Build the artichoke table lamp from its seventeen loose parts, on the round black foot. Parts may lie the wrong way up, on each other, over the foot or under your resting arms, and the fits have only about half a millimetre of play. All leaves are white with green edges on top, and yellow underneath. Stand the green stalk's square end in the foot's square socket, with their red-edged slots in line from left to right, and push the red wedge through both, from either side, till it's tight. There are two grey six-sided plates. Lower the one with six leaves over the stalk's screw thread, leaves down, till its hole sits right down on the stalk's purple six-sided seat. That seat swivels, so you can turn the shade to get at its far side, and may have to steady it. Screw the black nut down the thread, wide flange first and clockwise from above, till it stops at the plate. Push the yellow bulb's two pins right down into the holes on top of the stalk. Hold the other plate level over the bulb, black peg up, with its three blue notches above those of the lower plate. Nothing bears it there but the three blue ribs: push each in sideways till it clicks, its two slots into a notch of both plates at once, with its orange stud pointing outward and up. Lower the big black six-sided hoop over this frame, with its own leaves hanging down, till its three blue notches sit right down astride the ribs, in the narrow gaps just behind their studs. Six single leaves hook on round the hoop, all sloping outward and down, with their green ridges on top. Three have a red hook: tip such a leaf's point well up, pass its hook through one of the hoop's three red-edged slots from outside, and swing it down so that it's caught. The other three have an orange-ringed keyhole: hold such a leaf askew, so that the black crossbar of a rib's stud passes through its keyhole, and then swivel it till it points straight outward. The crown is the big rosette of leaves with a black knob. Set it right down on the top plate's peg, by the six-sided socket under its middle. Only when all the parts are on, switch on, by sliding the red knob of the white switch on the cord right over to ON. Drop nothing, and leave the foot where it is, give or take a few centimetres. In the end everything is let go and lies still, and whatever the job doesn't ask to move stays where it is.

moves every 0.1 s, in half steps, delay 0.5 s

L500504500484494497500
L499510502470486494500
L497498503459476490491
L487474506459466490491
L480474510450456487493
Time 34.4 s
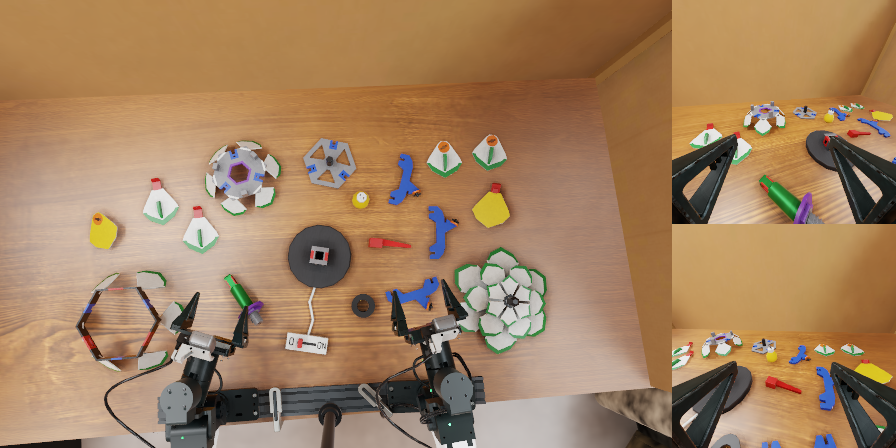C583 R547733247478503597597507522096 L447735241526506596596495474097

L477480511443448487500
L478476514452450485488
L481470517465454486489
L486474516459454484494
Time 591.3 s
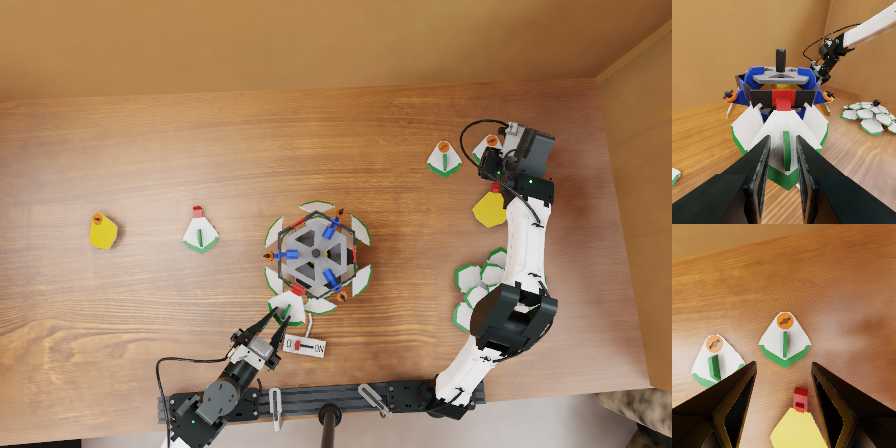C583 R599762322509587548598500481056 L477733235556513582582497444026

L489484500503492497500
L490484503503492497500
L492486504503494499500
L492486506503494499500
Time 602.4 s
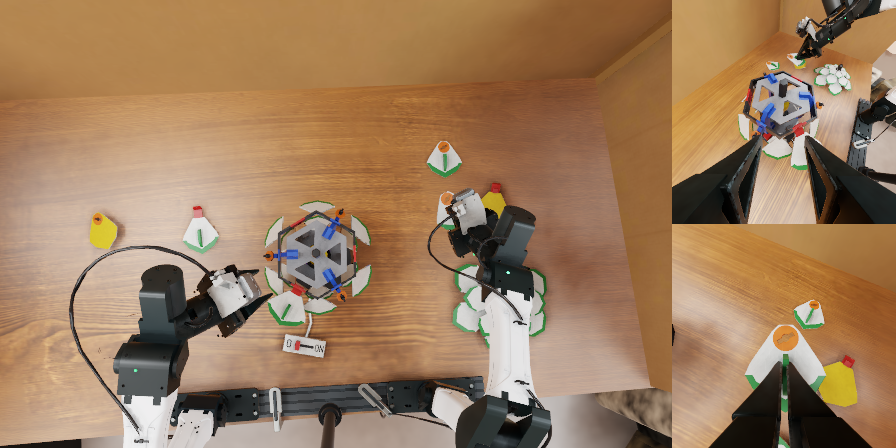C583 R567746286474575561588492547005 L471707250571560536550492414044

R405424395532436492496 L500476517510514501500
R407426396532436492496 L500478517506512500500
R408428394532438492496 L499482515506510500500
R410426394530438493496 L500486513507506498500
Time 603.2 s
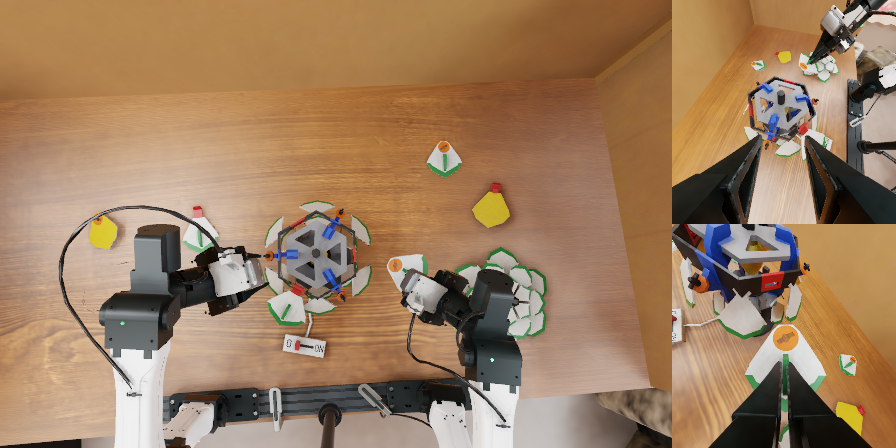C583 R539726252444566549544473586005 L471700255572566521530497405044

R470500500515486499496 L500488506506502496500
R483518507505492498496 L500488506506502496500
R491522507 L500488506506502496500
R494516506 L502488505505504498500
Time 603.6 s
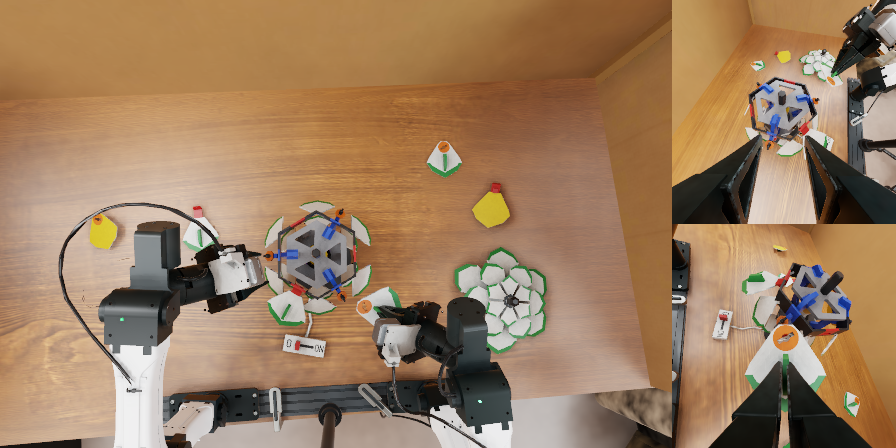C583 R523717235431563535511462592005 L471700255572566521529498404044

R495510502 L503488503
R497506501 L503492503
R496506501
R496506501
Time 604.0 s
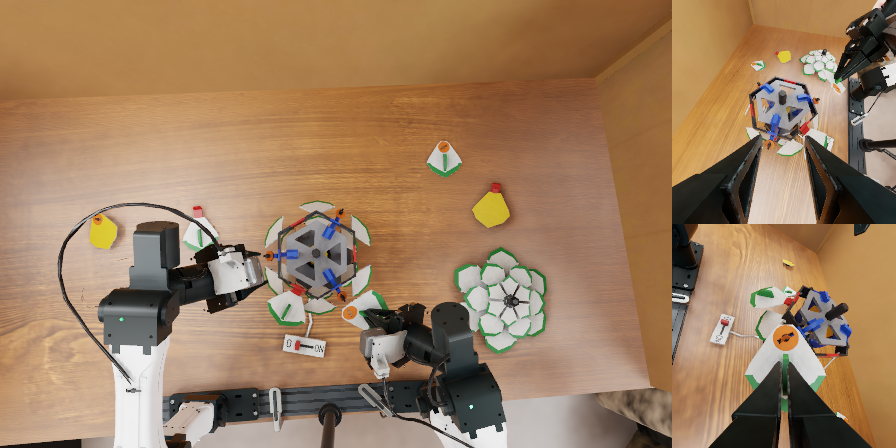C583 R519718237429561534506457590005 L471700255572566521529498404044

R496504499
R499502496
R498498495
R498496495
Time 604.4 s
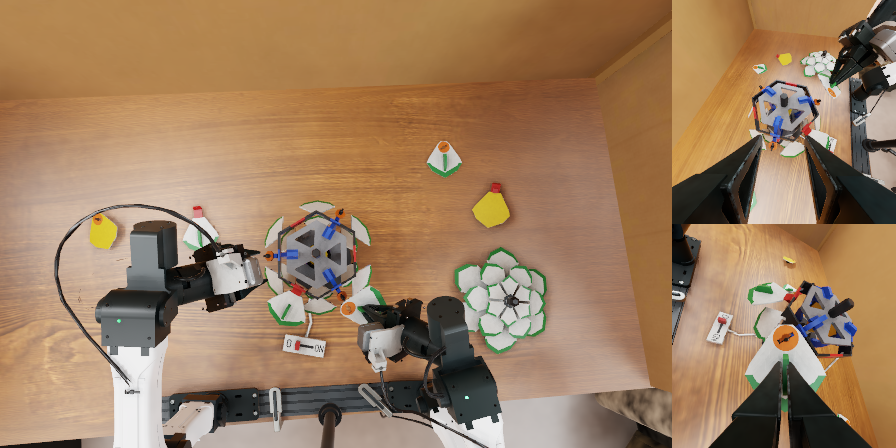C583 R518720238429562534505457590005 L471698256573565522528501404044

R498498495
R499498496
R499496496
R499498496
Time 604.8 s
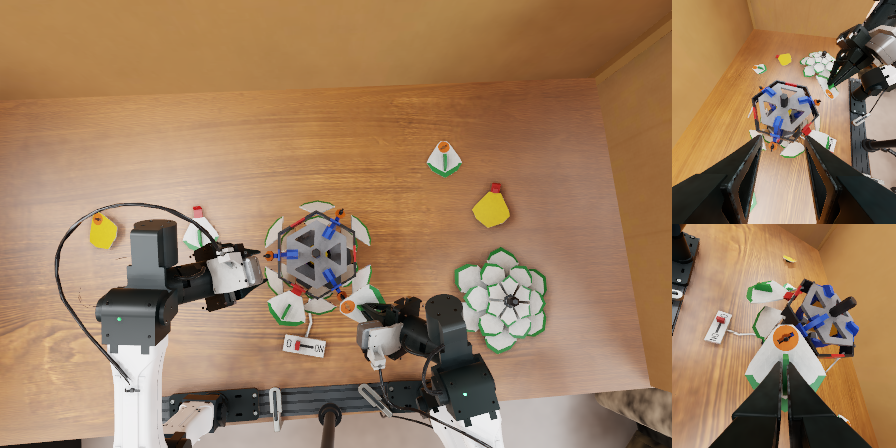C583 R518720239429562534505457590005 L471698256573565522528501404044

R499496496
R499496496
R499496496
R499496496
R499496496
R499496496
R499496496
R499496496
R499496496
R499498497
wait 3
R499502502
R498506506502502501496
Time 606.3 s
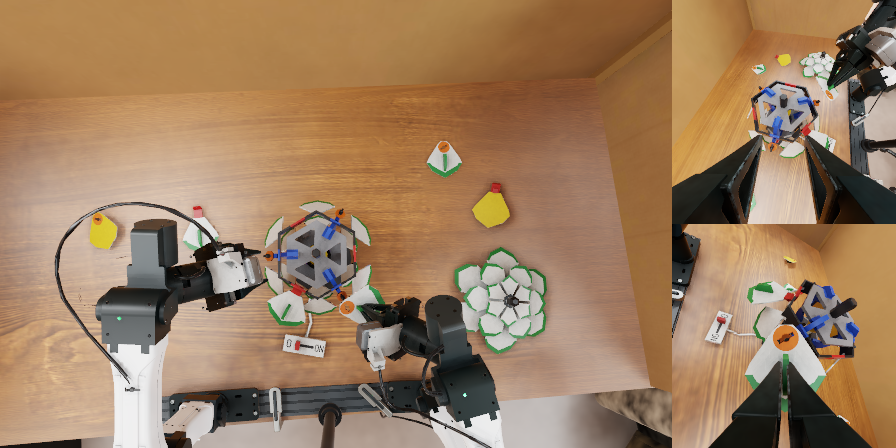C583 R518720238429562534505456590005 L471698256573565521528500404044

R497512508
R499514510
R499514510499502502496
R497514509
R497518509499502502496
R497518509
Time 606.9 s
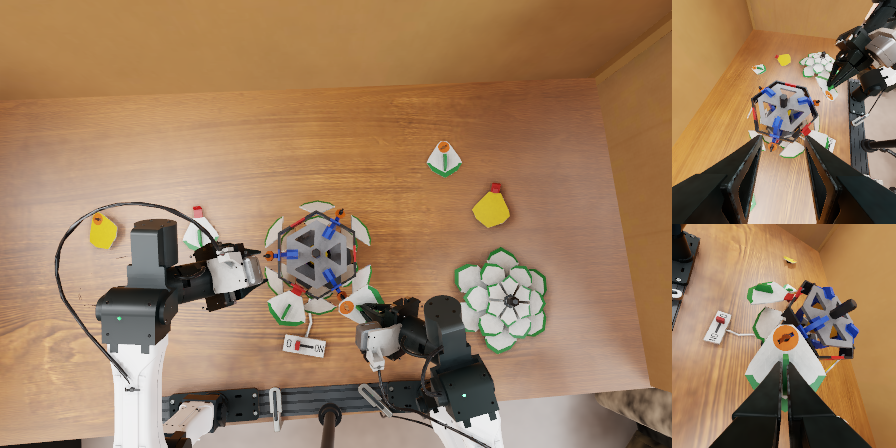C583 R517721239429561534504455589005 L471698256573565521528500404044

R498514506
R499510504
R499506504
R499506504
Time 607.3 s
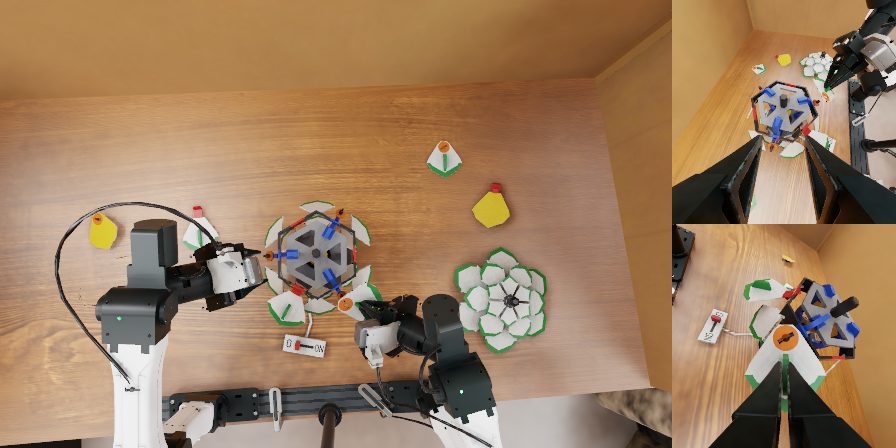C583 R517723240429560536505453588005 L471698256573565521528500404044

R499506504
R499506504
R499506504
R499506504
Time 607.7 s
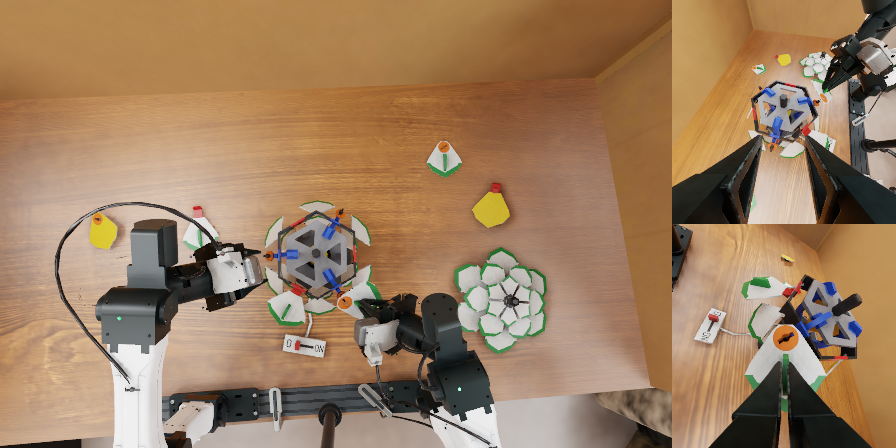C583 R517724240428560536505453588005 L471698256573565521528500404044

R499506502
R499506502
hold
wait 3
R499504502
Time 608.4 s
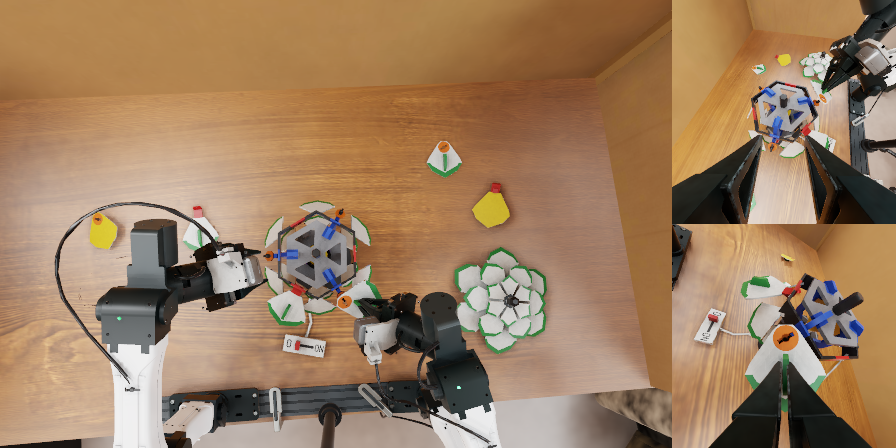C583 R517724241429560536506454589005 L471698256573565521528500404044

R499506504
R498510506
R498512506501500498496
R498512506
R498512506
R497512508
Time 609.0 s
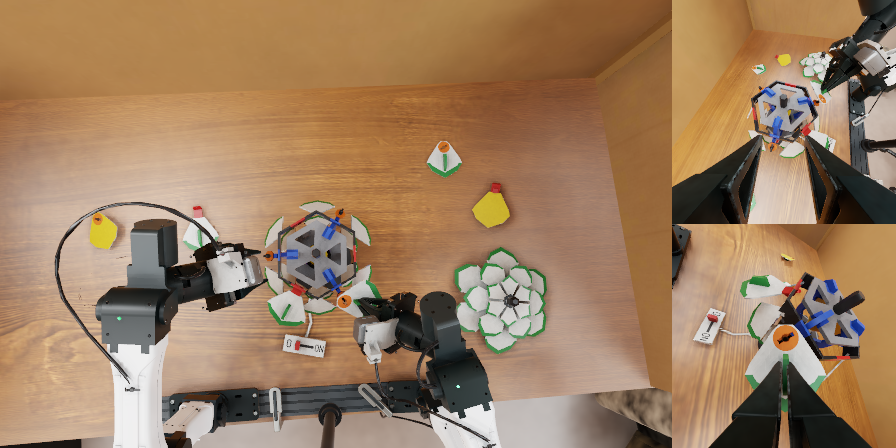C583 R516725241429560536506454589005 L471698256573565521528500404044

R495514507
R499510504
R499504502
hold
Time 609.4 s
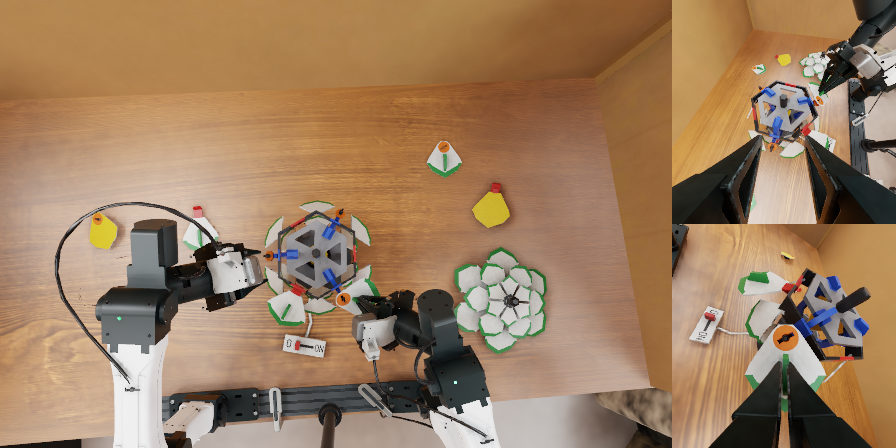C583 R516727242429560536506454588005 L471698256573565521528500404044

hold
hold
hold
hold
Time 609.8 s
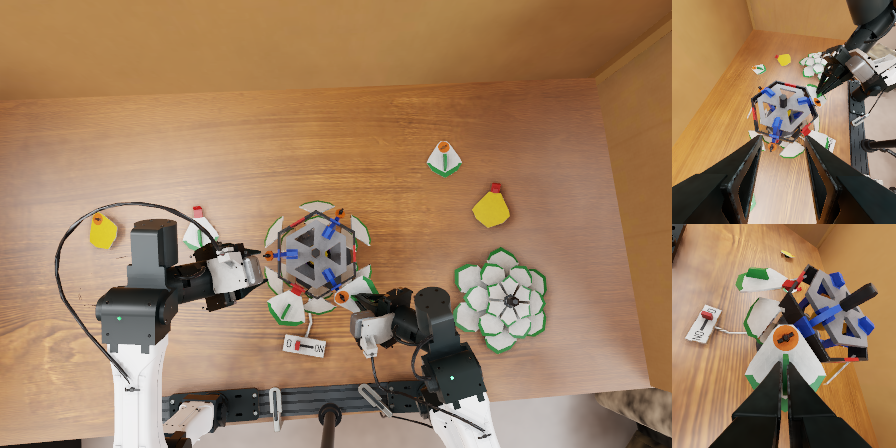C583 R515728243429560536505454588005 L471698256573565521528500404044

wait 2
R503504499497504501496
R503504499494508504496
R502504494490518509496
R501504492489524513496
R501504490486532516496
R503502491485538518496
R503502491483542519496
R505500493482544521496
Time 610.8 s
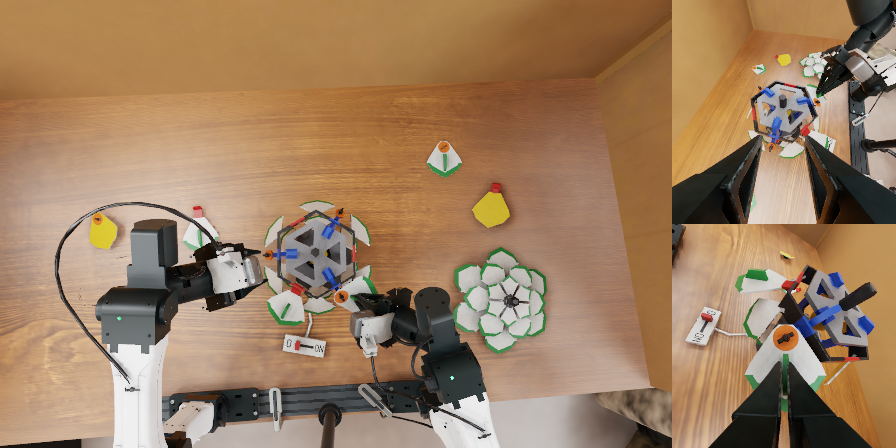C583 R515728243428559536508455589005 L471698256573565521528500404044

R506498496481544523496
R506496496481546523496
R505496498483546524496
R506494500483548524496
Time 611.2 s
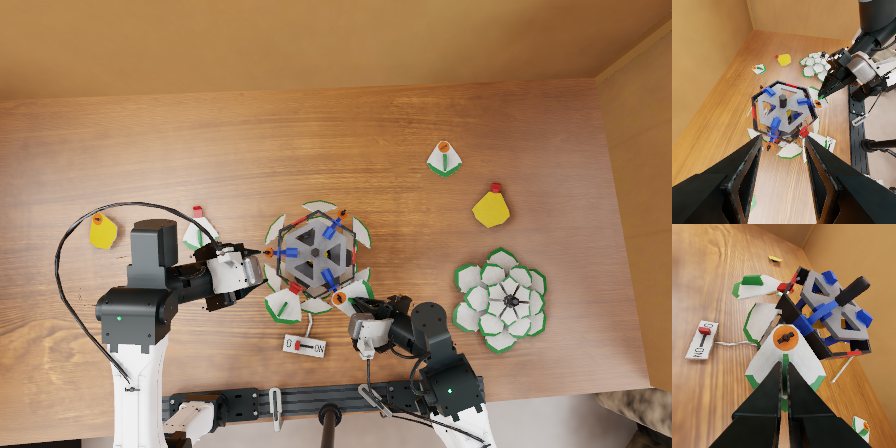C583 R514729241429554545525460588005 L471698256573565521528500404044

R506494500483548524496
R508492501484548526496
R508492501484550526496
R509492503484550526496
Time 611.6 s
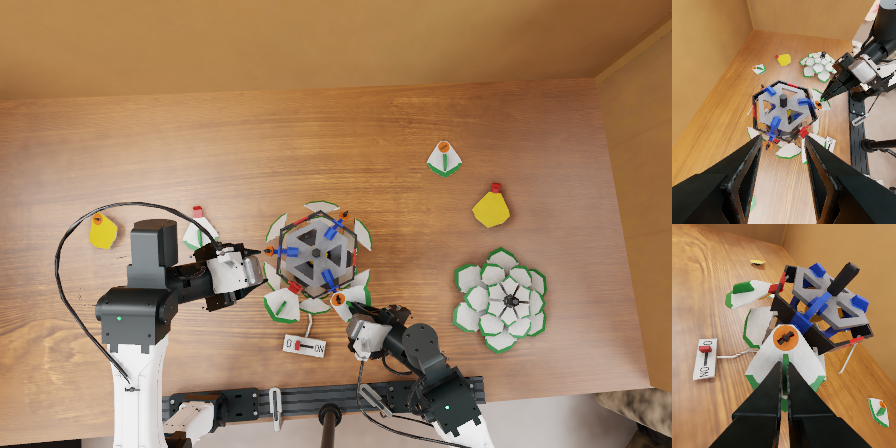C583 R513730238433551554545470584005 L471698256573565521528500404044

R509492505486550527496
R511492506486548527496
R511492506487544525496
R510488508490542524496
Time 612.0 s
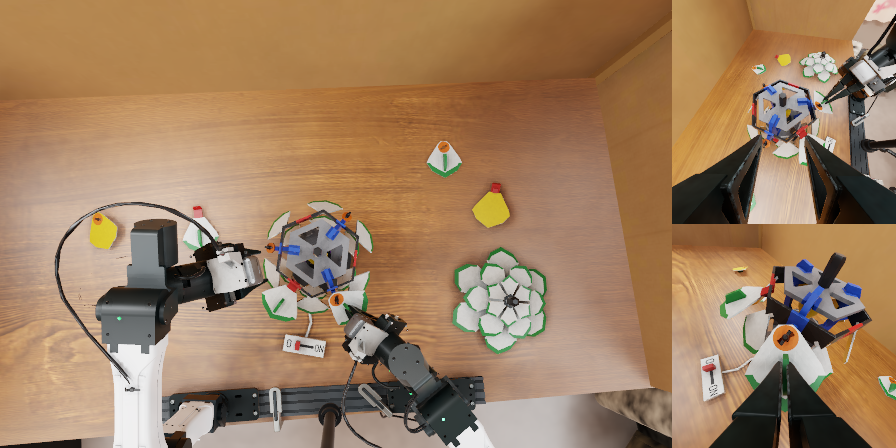C583 R511730237440549563563481575005 L471698256573565521528500404044

R510486508493534519496
R511484510497528516496
R511484510499520510496
R509482510502514507496
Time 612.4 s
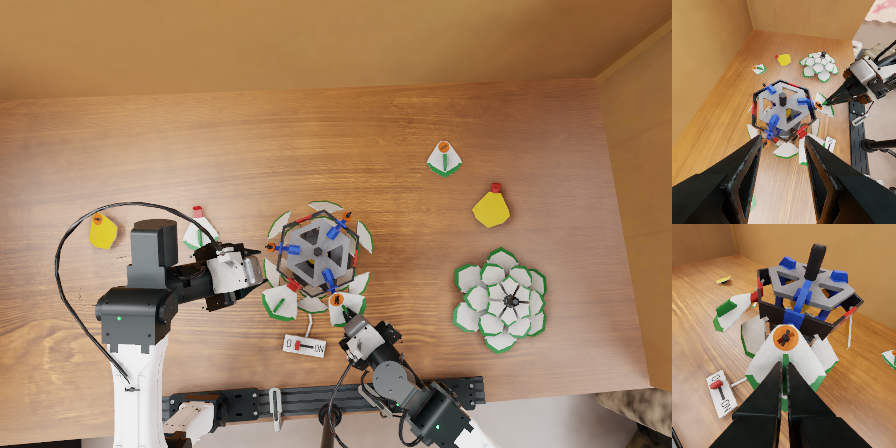C583 R510730235446548569576492564005 L471698256573565521528500404044

R508482507502510505496
R506484506503508503496
R506482506503506503496
R506482506
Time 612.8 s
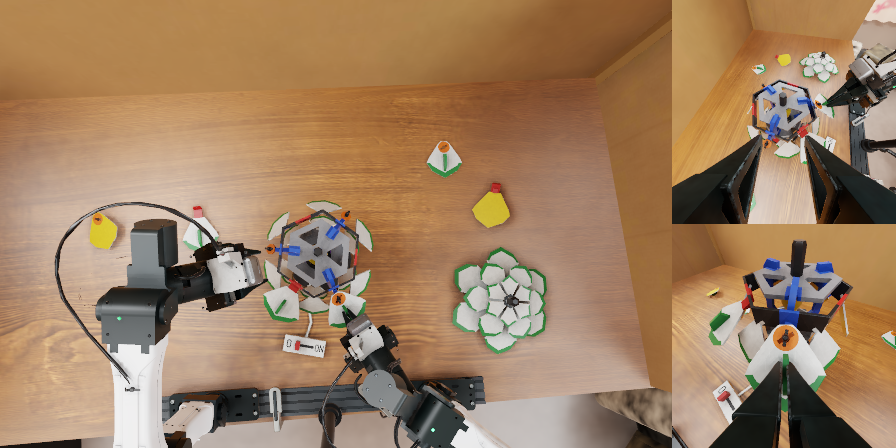C583 R510731235452547574584501554005 L471698256573565521528500404044

R504482506
R504484506
R504482506
R504484506
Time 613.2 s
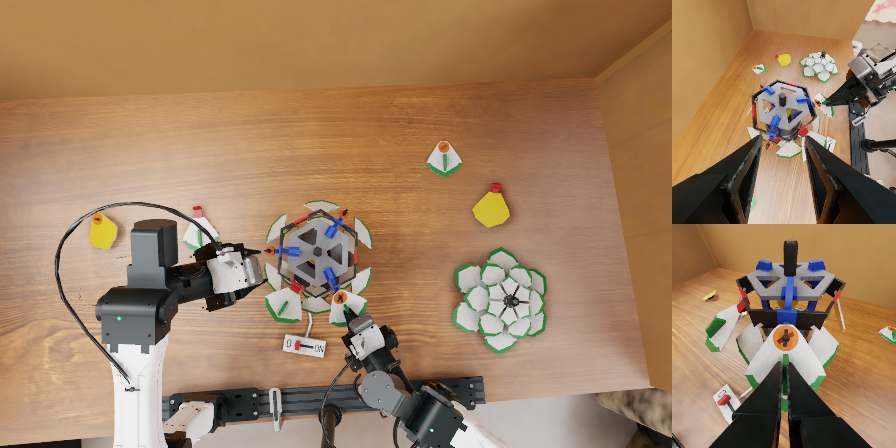C583 R511731235454547575586503551005 L471698256573565521528500404044

R504484506
R504482506
R504484506
R504482506
R504484506
R504484506
R504484506
R504484506
R504484506
R504484506
R503484503
R503484503
R501484503
R501484503
R501484503
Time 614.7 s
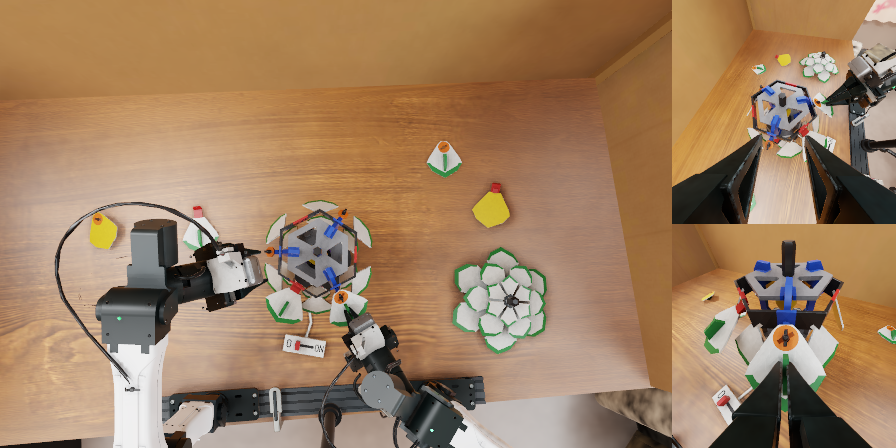C583 R511731236455547576587503550005 L471698256573565521528500404044

R501484503
R506488506501494503496
R514490509502486501496
R517494512500476500496
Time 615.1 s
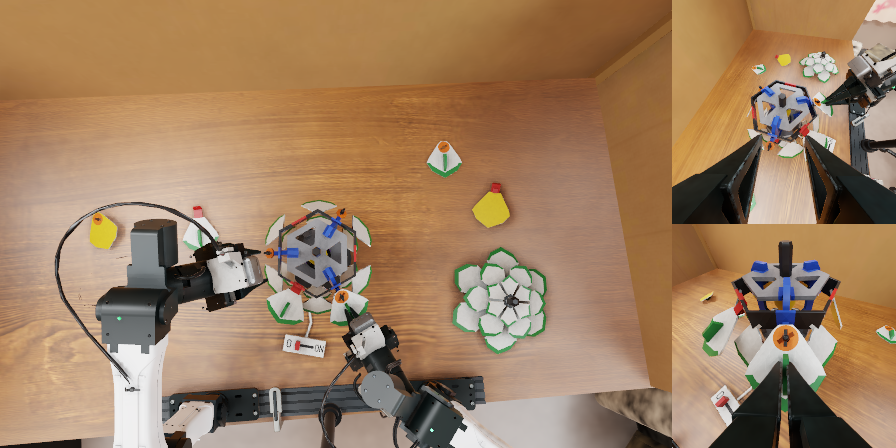C583 R511731236455547576587502549005 L471698256573565521528500404044

R518498510501468498496
R519500511503462497496
R519500511506458496496
R518502510506452496496
R513500511507448498496
R509492511509444499496
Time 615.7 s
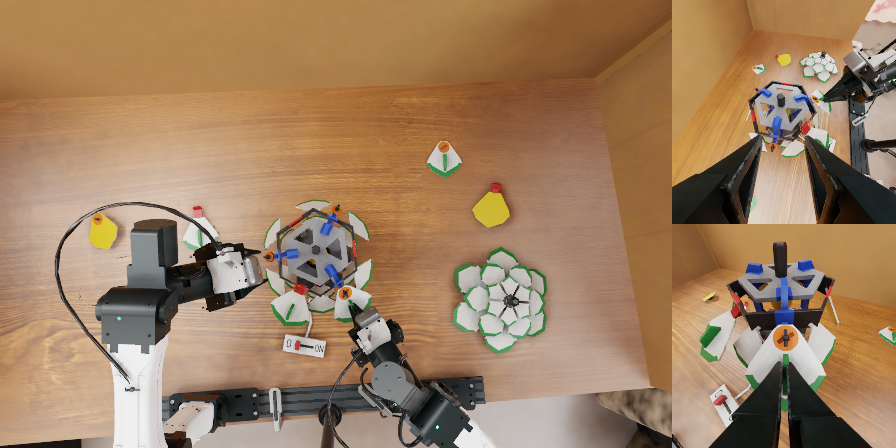C583 R514730238451548573585505553005 L471698256573565521528500404044

R508488513509444499496
R506488513511444500496
R506488513512444502496
R504486514512446502496
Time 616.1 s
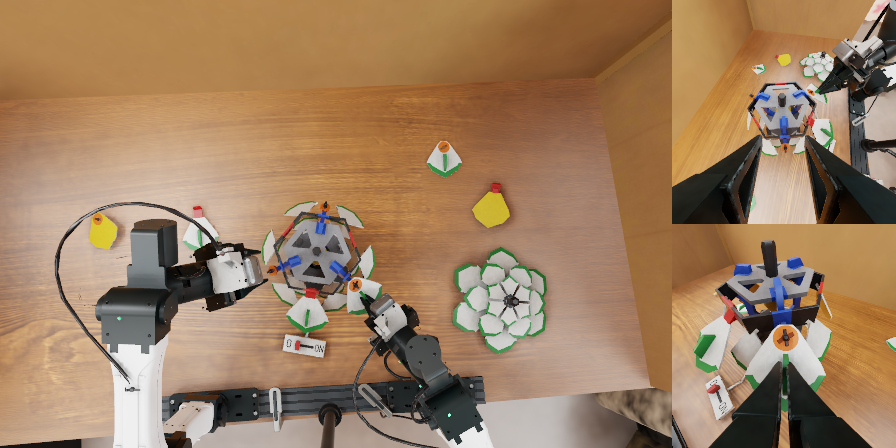C583 R520731243441548565576506564005 L471698256573565521528500404044

R505486517514448503496
R503490516516452503496
R502490518518456504496
R502490518518460502496
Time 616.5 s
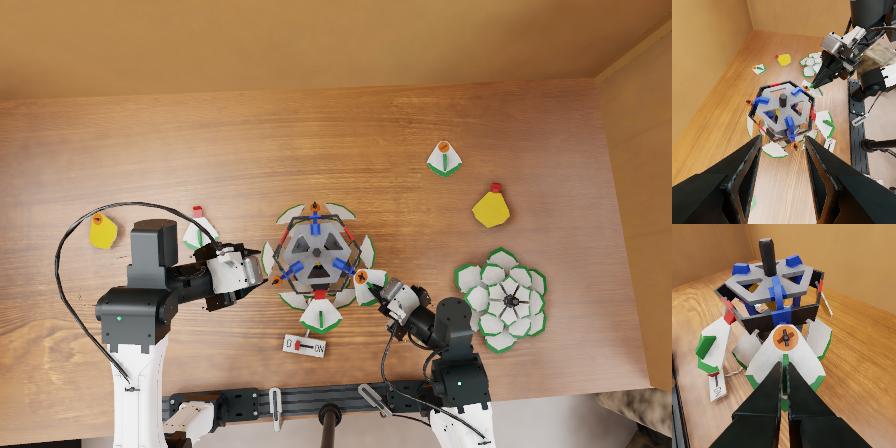C583 R524731248429549551562507578005 L471698256573565521528500404044

R502490518518464502496
R500490511518474504496
R499490504516482503496
R498490499511490504522
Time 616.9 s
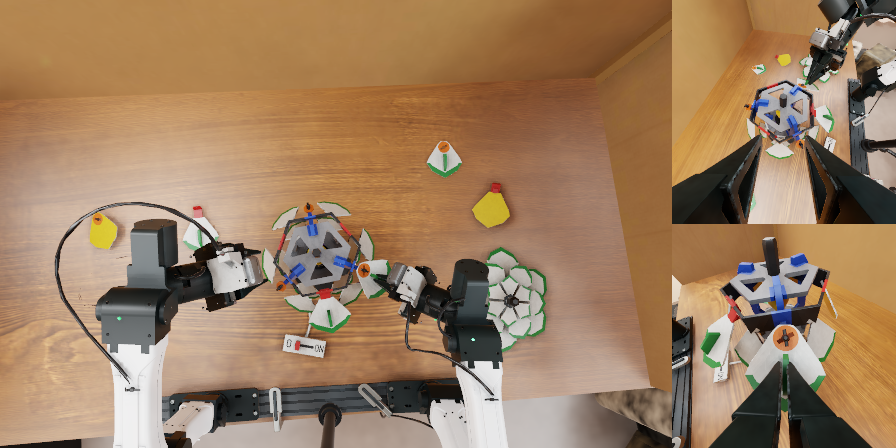C583 R526731253420549534544510589005 L471698256573565521528500404044

R498490499509494505522
R498490499506496506515
R499488497504496506500
R499490497504496506500
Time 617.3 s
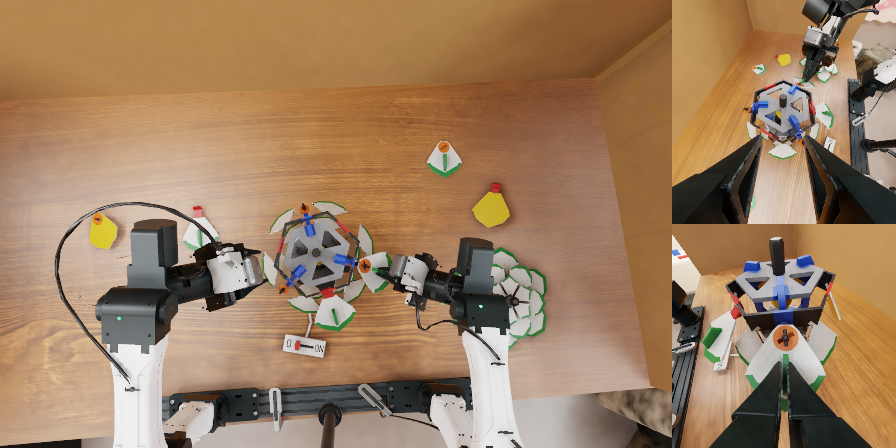C583 R526731256416549523530506595005 L471698256573565521528500404044

R499488497504496506500
R498488499504496508500
R498488499504496508500
R496488499504498508500
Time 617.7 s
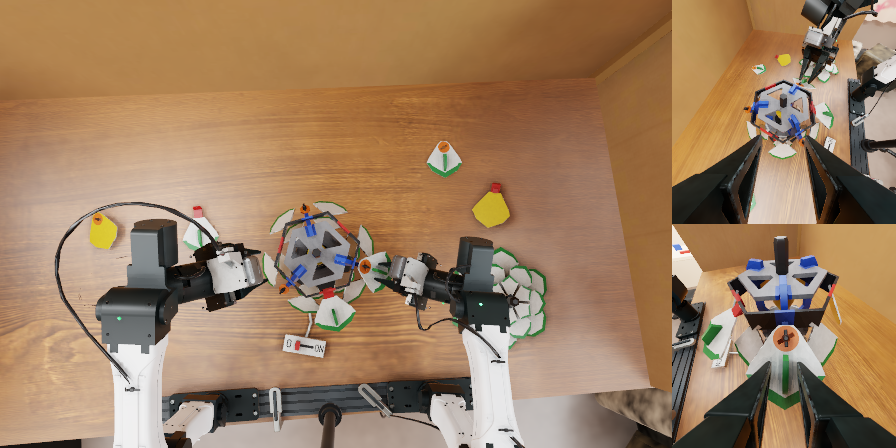C583 R526731256416549523528504596026 L471698256573565521528500404044

R497486497504498508500
R508482494504498508500
R518476491502498507500
R533466490506496506500
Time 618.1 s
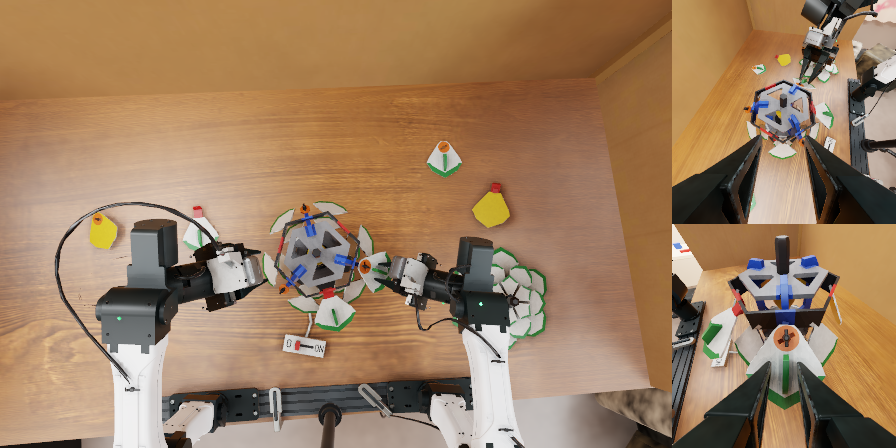C583 R526731256416549522528504596026 L471698256573565521528500404044

R537458496513496506500
R534460501516494508500
R527462501518494508500
R523466502518494508500
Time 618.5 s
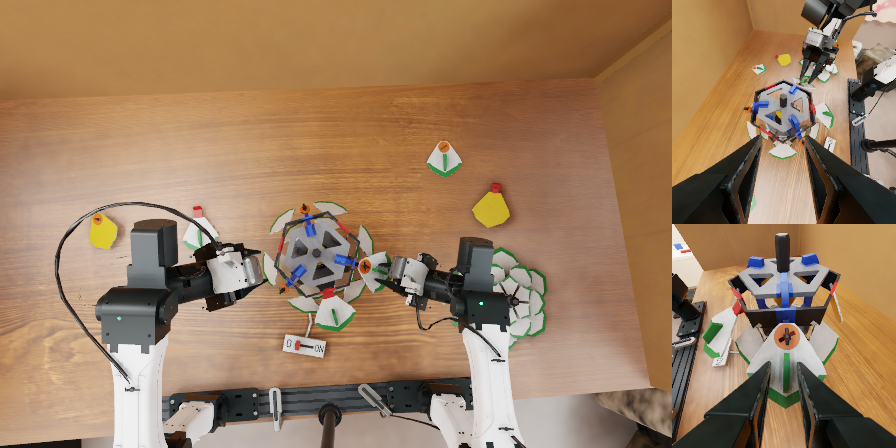C583 R527731255416549522528506596026 L471698256573565521528500404044

R518468502516496508500
R516468503516496510500
R514470503514498509500
R513470505512498508500
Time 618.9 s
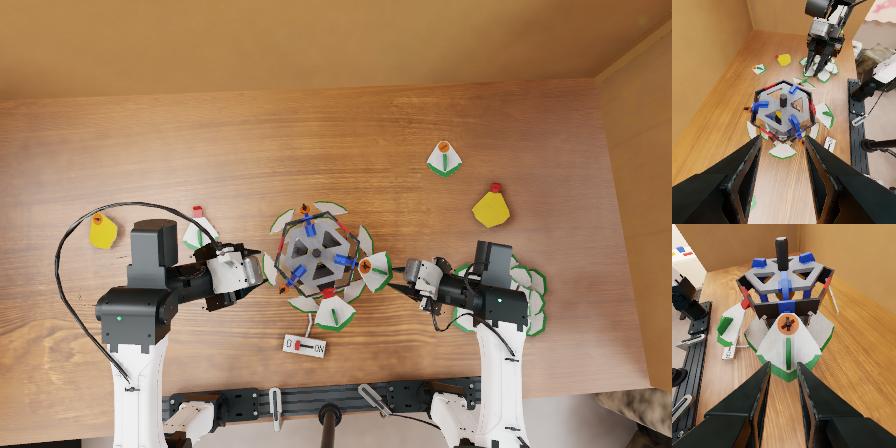C583 R534728253416551520528508595026 L471698256573565521528500404044

R513470505512498508500
R511472504512498508500
R507478505512500508500
R502480507509500510500
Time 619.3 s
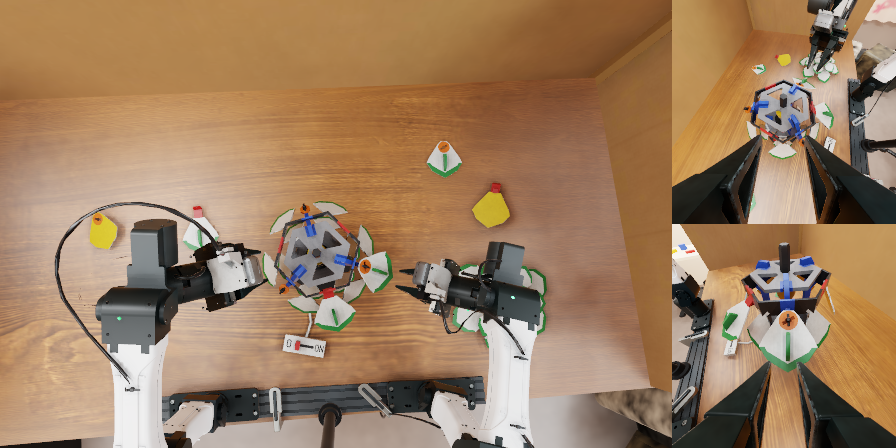C583 R537726253416550521527506596026 L471698256573565521528500404044

R500480506507500509500
R502480507507500509500
R500480506507500509500
R500480506507502509500
